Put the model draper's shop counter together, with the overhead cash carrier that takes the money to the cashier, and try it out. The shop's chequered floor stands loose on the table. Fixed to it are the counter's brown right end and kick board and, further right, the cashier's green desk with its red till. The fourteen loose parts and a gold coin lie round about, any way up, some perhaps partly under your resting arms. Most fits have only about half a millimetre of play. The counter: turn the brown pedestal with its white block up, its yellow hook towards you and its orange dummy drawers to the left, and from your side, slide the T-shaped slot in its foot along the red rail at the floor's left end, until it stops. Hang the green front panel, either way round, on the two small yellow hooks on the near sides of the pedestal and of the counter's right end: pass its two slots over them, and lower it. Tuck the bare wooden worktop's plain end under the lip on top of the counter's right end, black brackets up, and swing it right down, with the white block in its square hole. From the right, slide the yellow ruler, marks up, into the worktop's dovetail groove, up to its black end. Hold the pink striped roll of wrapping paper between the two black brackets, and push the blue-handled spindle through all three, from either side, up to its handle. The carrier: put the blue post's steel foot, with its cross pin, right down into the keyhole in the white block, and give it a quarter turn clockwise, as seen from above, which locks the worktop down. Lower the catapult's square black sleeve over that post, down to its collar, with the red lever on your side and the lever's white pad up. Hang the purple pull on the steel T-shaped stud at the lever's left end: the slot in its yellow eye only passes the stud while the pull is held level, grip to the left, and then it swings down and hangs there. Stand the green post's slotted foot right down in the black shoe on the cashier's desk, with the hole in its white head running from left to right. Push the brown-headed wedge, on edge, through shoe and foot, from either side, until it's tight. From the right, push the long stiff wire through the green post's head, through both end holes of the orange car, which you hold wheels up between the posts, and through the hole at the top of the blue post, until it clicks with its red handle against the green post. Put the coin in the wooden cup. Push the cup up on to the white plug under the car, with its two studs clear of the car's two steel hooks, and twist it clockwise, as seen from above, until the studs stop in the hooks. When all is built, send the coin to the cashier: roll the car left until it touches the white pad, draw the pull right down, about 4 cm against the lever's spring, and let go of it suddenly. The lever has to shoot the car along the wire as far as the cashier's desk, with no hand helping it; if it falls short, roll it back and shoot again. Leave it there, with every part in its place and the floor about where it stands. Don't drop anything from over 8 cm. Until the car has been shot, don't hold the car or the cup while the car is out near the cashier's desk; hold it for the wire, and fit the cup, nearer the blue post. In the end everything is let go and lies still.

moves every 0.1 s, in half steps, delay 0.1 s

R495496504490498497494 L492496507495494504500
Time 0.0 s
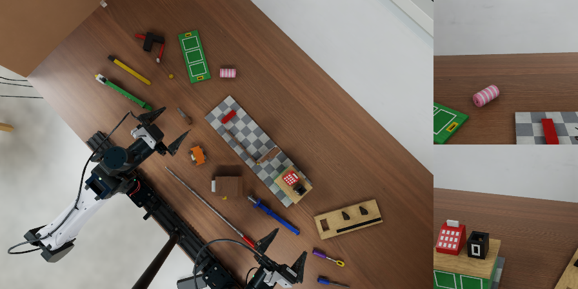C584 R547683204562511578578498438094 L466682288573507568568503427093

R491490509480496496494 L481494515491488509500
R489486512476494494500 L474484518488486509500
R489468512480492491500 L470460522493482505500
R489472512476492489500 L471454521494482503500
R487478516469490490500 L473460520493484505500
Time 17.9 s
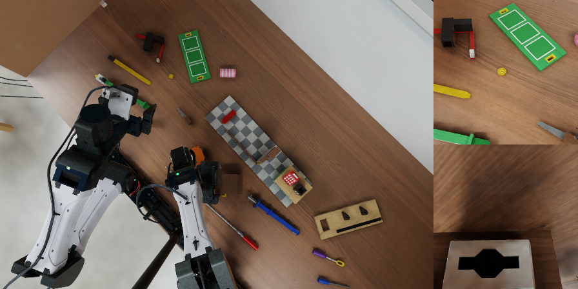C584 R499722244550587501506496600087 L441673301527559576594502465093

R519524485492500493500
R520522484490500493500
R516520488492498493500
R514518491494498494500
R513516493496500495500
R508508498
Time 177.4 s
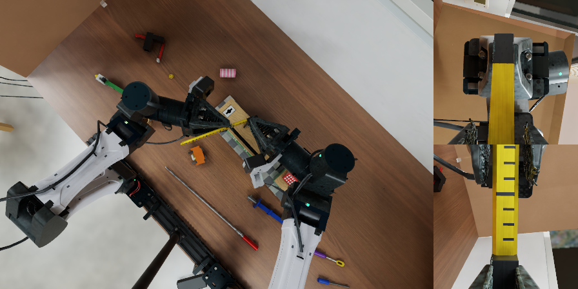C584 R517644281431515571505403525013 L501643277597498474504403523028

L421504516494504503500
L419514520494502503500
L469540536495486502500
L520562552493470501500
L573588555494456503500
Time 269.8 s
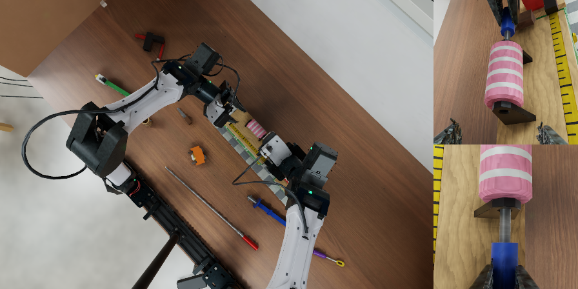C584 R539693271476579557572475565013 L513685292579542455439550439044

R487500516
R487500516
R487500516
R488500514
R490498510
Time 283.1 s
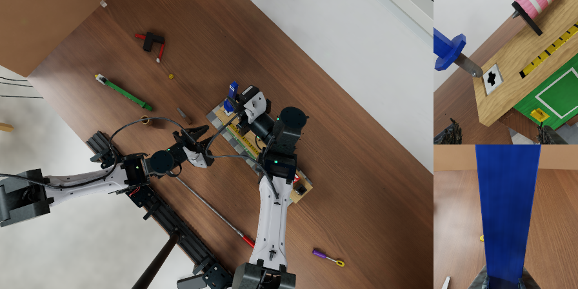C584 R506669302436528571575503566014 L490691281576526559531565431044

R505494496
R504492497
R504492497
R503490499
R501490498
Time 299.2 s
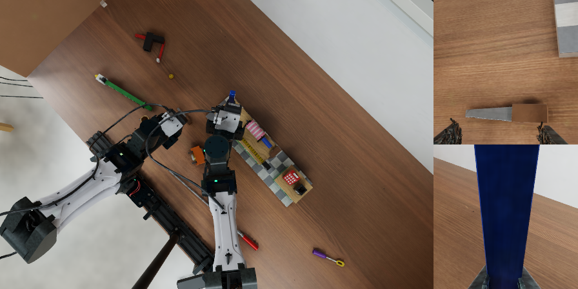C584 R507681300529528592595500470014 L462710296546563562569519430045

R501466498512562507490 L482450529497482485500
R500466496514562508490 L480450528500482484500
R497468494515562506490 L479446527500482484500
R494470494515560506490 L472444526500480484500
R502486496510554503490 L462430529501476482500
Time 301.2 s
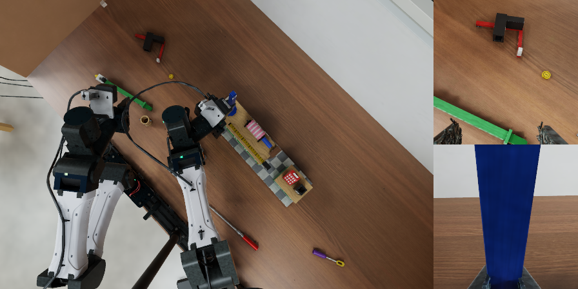C584 R507681300574527562564501423014 L428674302510557582599502487045

L496498500
hold
hold
hold
hold
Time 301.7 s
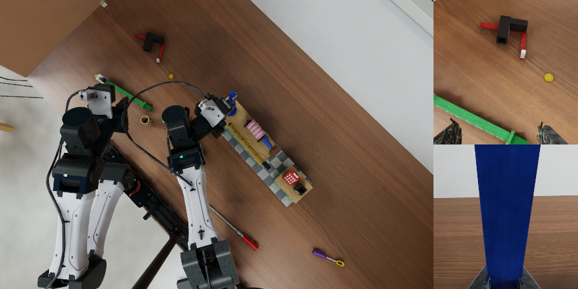C584 R507681300574527562564501423014 L427673302509556582599501489045

R497500501500498500516 L511502533498508504500
R496500500500500500516 L520504568496516507500
R496500500500500500512 L523524608493518510500
R498492499 L523546626487518511500
R485472474 L521570625484516512500
R471460448504502500500 L519584621485516510500
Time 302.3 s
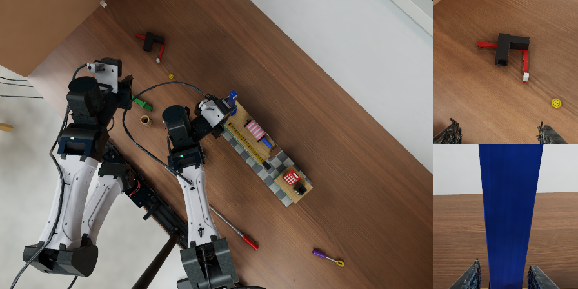C584 R507683300574528561564500423028 L429678324510560580598506484045

R457454436504502500500 L513602611485514510500
R449442430506500501500 L509606605485514510500
R513432425501504507500 L507618592485512508500
R579430420494510511500 L506626585486510504500
R621428415491510513500 L506602569490506501500
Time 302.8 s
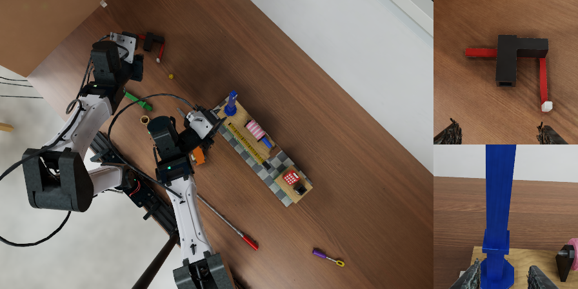C584 R501681290572533561565495425028 L430698346509567574597510479045

R639430416489508512500 L506578553491504500500
R633444408484506512500 L507536533
R621456406483502511500 L507514517
R612468401484500512500 L506508506
R611474396484498512500 L505508503
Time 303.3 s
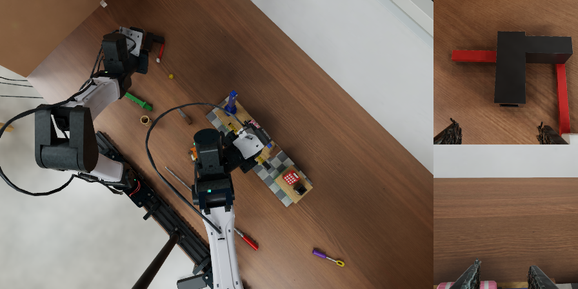C584 R530670273574545550558493419028 L430710354508570571597510479045

R604478388484498512500 L505510503
R598482382484496512500 L505510503
R585488376486494513500 L507510499
R576494373488492514500 L505506498
R561500367491490513500 L504504500
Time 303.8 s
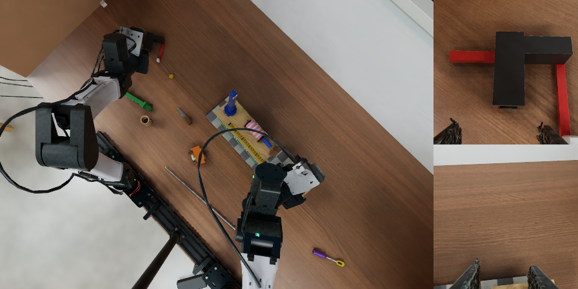C584 R553666249572556541554493416028 L430710355509570571597510478045

R551504364491490513500 L503502499
R535510360492488511500
R523514360494486511500
R503524359497484510500
R490530363499482506500
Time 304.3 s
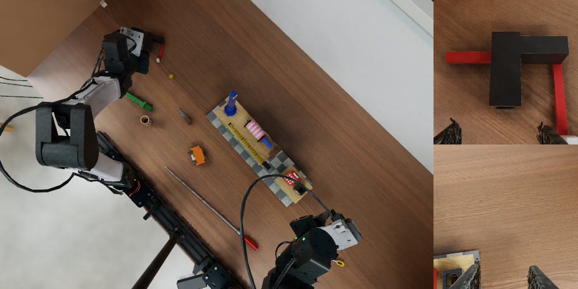C584 R566665219568563537551496414028 L431711355510570571597509477045

R469540368502484505500
R456548372503486504500
R459540399504492502500
R468528424504500500500
R478520465
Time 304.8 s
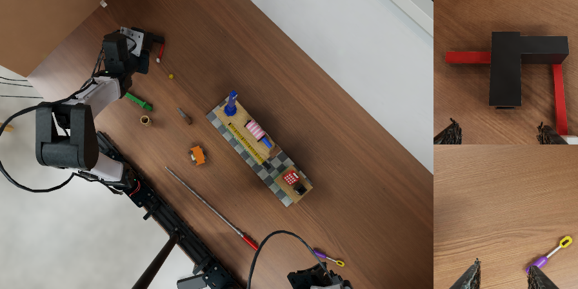C584 R564670189568564536547500412028 L431711355510570571597509477045

R482520488499494502500
R487518500497492501500
R489518499497492501500
R490518497497494501500
R490518497496494500500
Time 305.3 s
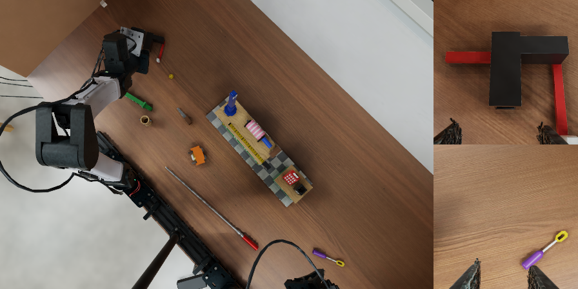C584 R562671186567564538547502412028 L431711355510570571597509477045

R494514499
R496506498
hold
hold
hold
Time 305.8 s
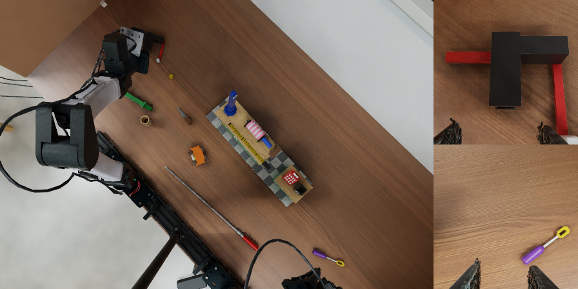C584 R561673186566564538549500413028 L431711355510570571597509477045

hold
L508516515
L515528531502498501500
L516534534
L513536527
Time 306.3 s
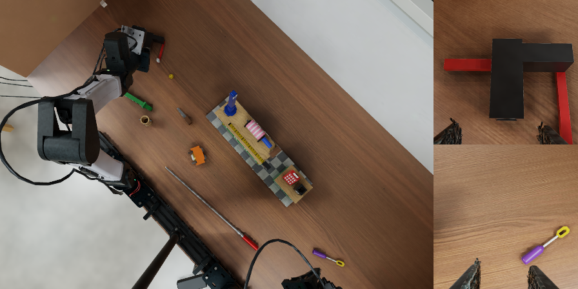C584 R561673186566564538549500413028 L431713357510570571597509477045

L511528526
L509524525
L509522521
L509518516
L508516515
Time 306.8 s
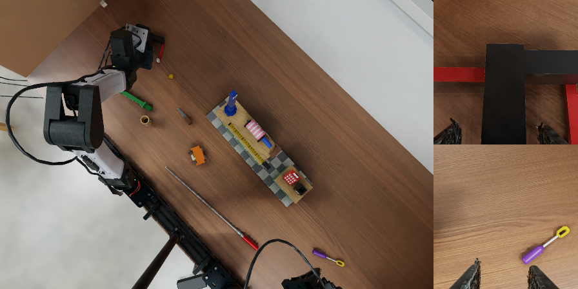C584 R561673186566564538549500413028 L432718362510570571597509477045

L507514517
L507516517
L505518516
L505514512
L505510507
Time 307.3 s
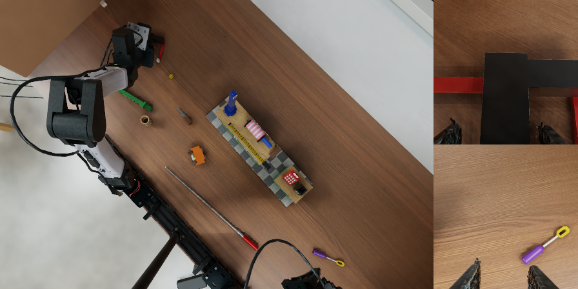C584 R561673186566564538549500413028 L432721364510570571597509477045

L504506505
L504504505
L504504505
L504504505
L504504502
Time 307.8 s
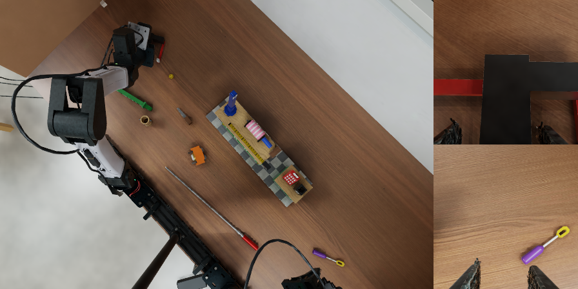C584 R561673186566564538549500413028 L432721365509570571597510478045

hold
hold
hold
hold
L501502498500502500460
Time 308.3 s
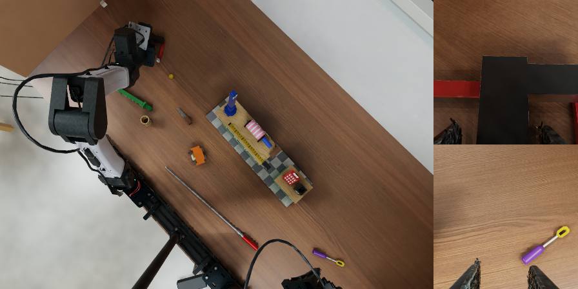C584 R561673186566564538549500413028 L432721365509570571597510478045

L500502500500502500460
L501502498498502499476
L501500498498502499476
L498502499500500500476
L500500500
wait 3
R501498544510486499500 L501460498
R503494590518472496500 L502418496503502499490
R489500635523454494500 L526388478500512491490
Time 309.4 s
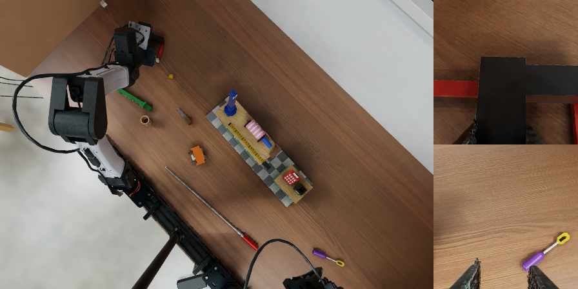C584 R563671189568560542551501414028 L432721364509572569597510478024

R474518658524444497500 L550364470505520482490
R447530662523438499500 L581356446501538478490
R426532658522436501500 L604366417493552476490
R402536645520436504500 L615386396486560472490
R387530634521434502500 L618398391483562468490
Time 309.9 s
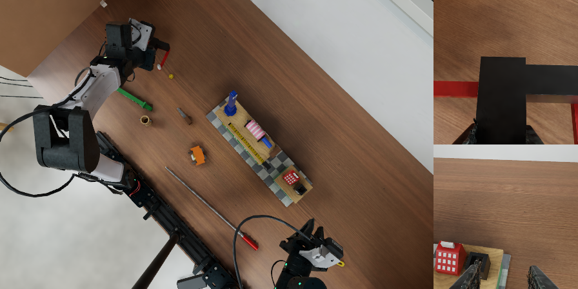C584 R559673221551543574580509440028 L442704350525580555593497462024

R367532617521434502500 L618410386479560464490
R354534606519434503500 L616414381479558459490
R341534585516434504500 L615412380477552454490
R335532570517434502500 L612410376475550450490
R332530555515436501500 L609404375469542447490
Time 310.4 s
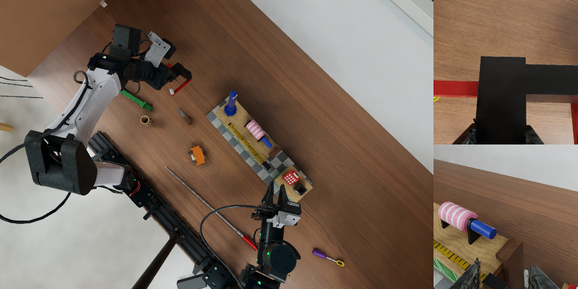C584 R534675244515524596598512482028 L462694325554582520573467439024

R330534545512438502500 L605402373464536444490
R366528537508452502500 L597408366457530445490
R403522536504466500500 L591418356449526447490
R446516523500480500500 L585416355446524448490
R467506514497488501500 L578416351442524451490
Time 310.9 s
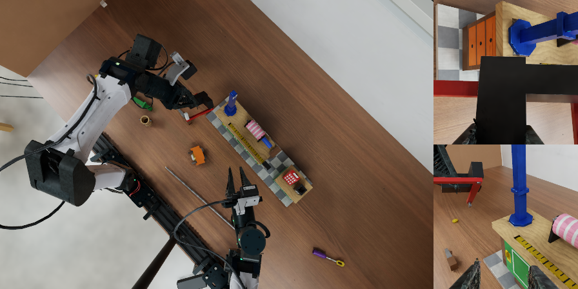C584 R509680254484514598598511515028 L480683301574565485546434440024

R481492510502492501500 L563422345441524457490
R481488510503492499500 L550426343439524462490
R484488509503494499500 L538444371453522473490
R484488509503494499500 L527460399464520483490
R488488509 L511476438475512491490
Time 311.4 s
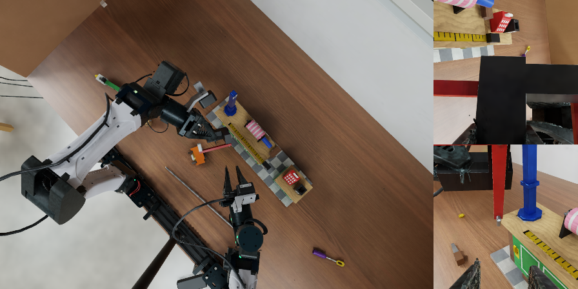C584 R506680254481515597598511518028 L495672274580540456519412456024

R492492507 L499484461480506494490
R495498504 L493484476487502495490
L494484478492504493490
L494486478493504492490
L494486478495504493490
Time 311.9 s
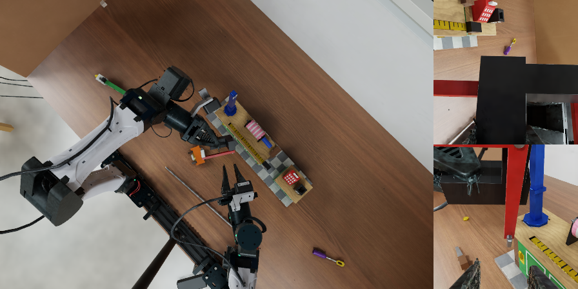C584 R505680255480514597598511519028 L495672271580537453519410462024

L495488484495504493490
L497492489
L498498495
hold
hold
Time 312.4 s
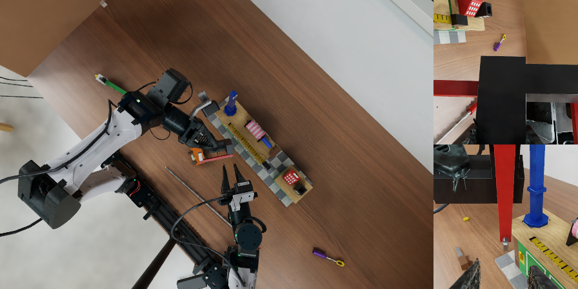C584 R505680255480514597598511519028 L495670269580533450516408464024

hold
hold
R503500524501504494500
R504502543501506489500
R507502542499508488500
R507500538501508494500
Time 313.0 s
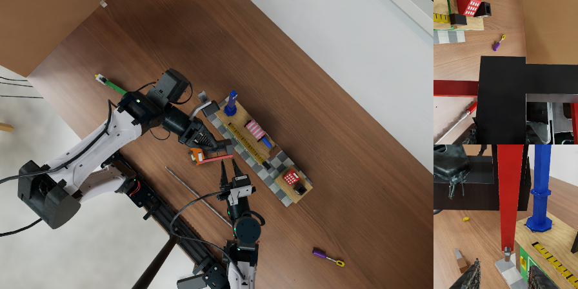C584 R504680260479515597598508520028 L495670269580533450516408464025

R504500534501506498500
R502508530499506502500
R502506526500506504500
R504500518500506504500
R504500514500504504500
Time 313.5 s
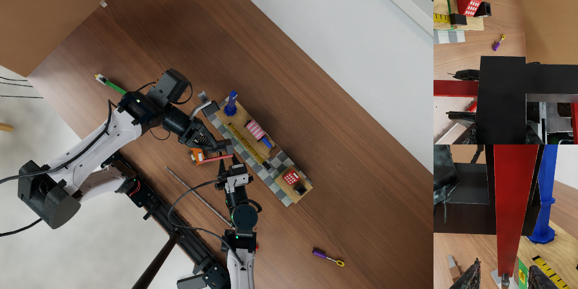C584 R503681266479516596598507520028 L495670269580533450516408464025

R504498514
R500502516
R498502517500502504500
R500502513
R504500509
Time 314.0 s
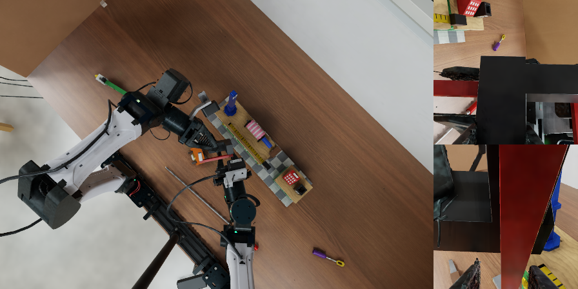C584 R502681269478515596597508521028 L495670269580533450516408464025

R505500503
R506498501
R506500501
R506500501
R506500501
